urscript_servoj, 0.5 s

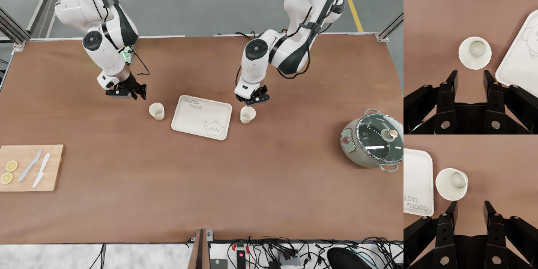R joints 12 -15 20 -152 19 143 23, 365 -287 178, 3 15 -99, -10 -98 -15, 42. L joints -22 2 -17 -131 8 126 -54, 395 243 185, -2 16 -99, 17 -97 -16, 41. Camera 862 20 1039, -33 -1 -94, 0 100 -1
servoj([0.2036, -0.2646, 0.3437, -2.6520, 0.3323, 2.4895, 0.3946]) # right
rq_move(133) # right
servoj([-0.3875, 0.0367, -0.2988, -2.2829, 0.1464, 2.1931, -0.9450]) # left
rq_move(135) # left

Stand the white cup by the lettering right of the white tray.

servoj([0.2143, -0.2914, 0.3409, -2.6586, 0.3660, 2.4585, 0.3873]) # right
rq_move(134) # right
rq_move(134) # left
